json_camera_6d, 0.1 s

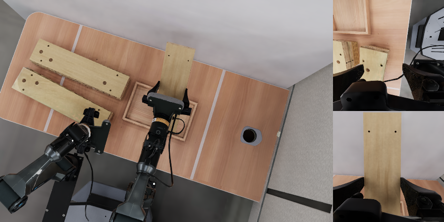R 19 -76 1305, 26 -80 54, 96 27 -6, 91. L -277 67 1417, 2 -3 100, -26 96 4, 99. Camera 1521, 0 -13 -99
{"right": {"position": [0.019, -0.076, 1.305], "rotation": [0.097, -0.536, -0.839, 0.961, 0.269, -0.060], "gripper": 0.091}, "left": {"position": [-0.277, 0.067, 1.417], "rotation": [0.964, 0.264, -0.012, -0.263, 0.964, 0.036], "gripper": 0.099}}

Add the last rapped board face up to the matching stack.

{"right": {"position": [0.000, -0.093, 1.286], "rotation": [0.067, -0.382, -0.922, 0.972, 0.235, -0.026], "gripper": 0.051}, "left": {"position": [-0.257, 0.099, 1.416], "rotation": [0.971, 0.224, -0.086, -0.224, 0.975, 0.011], "gripper": 0.100}}
